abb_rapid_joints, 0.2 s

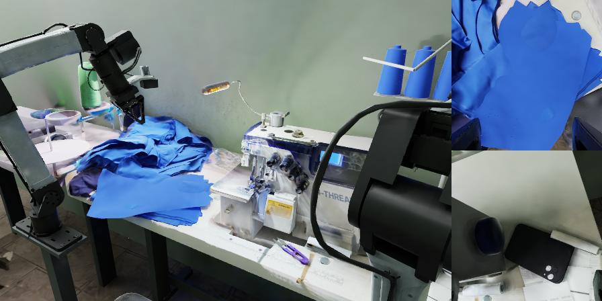R joints -16 72 72 -53 -18 4, 327 -443 242, 64 13 -75, -14 -95 -29, 98. L joints -17 77 91 -80 3 6, 266 306 268, 37 -17 -91, -42 -91 1, 67. Camera -352 -362 531, 79 47 -39, 52 -86 0
T_ROB_R: MoveAbsJ [-16.5,71.7,72.2,-52.7,-18.1,3.9], vmax, fine, tool0;
T_ROB_R: g_MoveTo 98.2;
T_ROB_L: MoveAbsJ [-17.5,76.9,91.0,-80.1,3.4,6.4], vmax, fine, tool0;
T_ROB_L: g_MoveTo 66.8;

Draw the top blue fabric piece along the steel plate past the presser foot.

T_ROB_R: MoveAbsJ [-19.9,70.0,56.8,-32.1,-33.9,23.0], vmax, fine, tool0;
T_ROB_L: MoveAbsJ [-30.2,80.1,87.8,-74.1,1.7,3.1], vmax, fine, tool0;
T_ROB_L: g_MoveTo 52.7;
